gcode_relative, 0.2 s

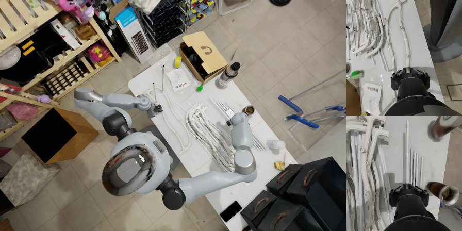R 590 -189 46, 16 0 -99, 99 0 16, 10. L 229 209 16, 26 -25 -93, -91 26 -33, 14. Camera 166 -11 1401, 8 10 -99, 77 -64 0

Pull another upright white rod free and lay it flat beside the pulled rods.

T1 G91 G1 X0.7 Y-2.5 Z-8.9 A0.0 B0.0 C0.0 S0.0
T2 G91 G1 X0.0 Y0.0 Z0.0 A0.0 B0.0 C0.0 S0.0
